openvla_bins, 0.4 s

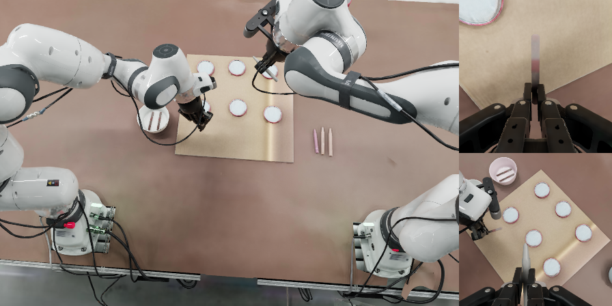R 99 -245 951, -22 12 97, 67 -70 24, 9. L -100 -96 1201, 21 51 83, 88 27 -38, 7. Camera 1206, 1 -32 -95

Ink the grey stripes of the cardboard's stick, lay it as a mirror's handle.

128 128 128 128 128 128 0 123 140 149 144 85 94 1
